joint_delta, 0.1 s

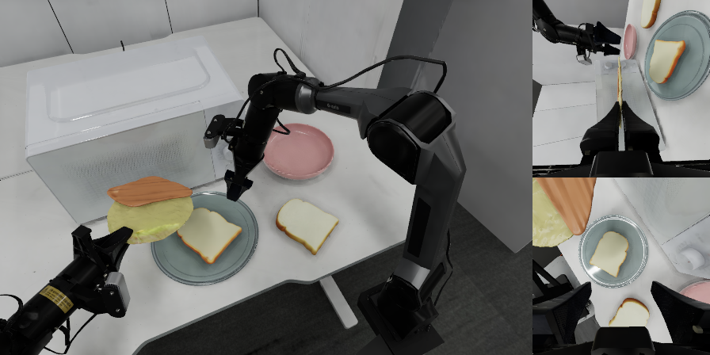R joints 20 104 -80 18 63 -42, 338 -113 157, 0 33 -95, 82 -54 -19, 99. L joints -10 84 -11 45 -61 74, 267 127 192, 67 -72 -21, -15 15 -98, 3. Camera -112 21 727, 58 -26 -77, -40 -92 0

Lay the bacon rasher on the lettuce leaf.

R480491480524541453501 L425575468454471543497
